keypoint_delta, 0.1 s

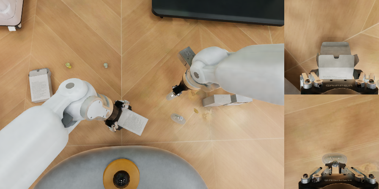R 223 699 170, 0 100 0, 85 0 53, 14. L 16 700 59, 39 92 -7, 43 -12 89, 74. Camera 776, 11 97 22, 99 -11 0

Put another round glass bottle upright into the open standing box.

R500500500504500503496500497 L489500495516488497501506520
